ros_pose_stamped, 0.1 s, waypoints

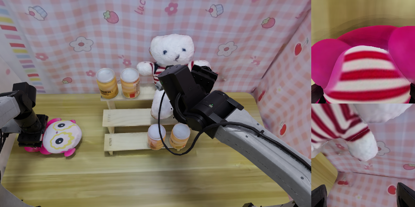R 374 -164 303, 83 -40 -39, 32 -24 92, 72. L 304 395 42, -2 16 -99, 100 5 -1, 70. Camera 1 -1 758, 54 -5 -84, -3 -100 4
right_pose: {position: {x: 0.3741, y: -0.1643, z: 0.3029}, orientation: {x: 0.723, y: 0.417, z: 0.311, w: 0.454}}
right_gripper: {position: 0.0721}
left_pose: {position: {x: 0.3039, y: 0.3954, z: 0.0425}, orientation: {x: -0.687, y: -0.722, z: -0.049, w: 0.062}}
left_gripper: {position: 0.0696}

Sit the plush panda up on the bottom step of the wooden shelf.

right_pose: {position: {x: 0.3663, y: -0.1594, z: 0.2965}, orientation: {x: 0.724, y: 0.419, z: 0.309, w: 0.452}}
right_gripper: {position: 0.0938}
left_pose: {position: {x: 0.3092, y: 0.3951, z: 0.0599}, orientation: {x: -0.688, y: -0.722, z: -0.048, w: 0.057}}
left_gripper: {position: 0.0296}
